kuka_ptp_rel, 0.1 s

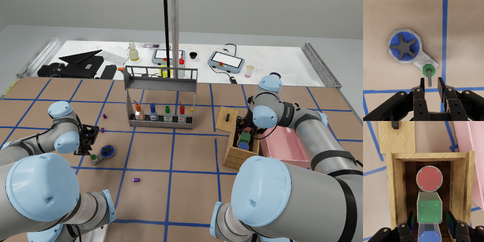R joints 73 -97 119 -113 -90 -1, 438 -370 188, -1 1 -100, -27 -96 0, 56. L joints -64 -78 -138 -52 90 117, 355 406 106, 0 1 -100, -100 2 0, 26. Camera -110 -63 949, 63 1 -78, 4 -100 1

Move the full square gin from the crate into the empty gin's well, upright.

R: PTP_REL {A1 0.00, A2 0.36, A3 0.51, A4 -0.86, A5 0.00, A6 0.00}
R: GRIP(56.3)
L: GRIP(25.7)
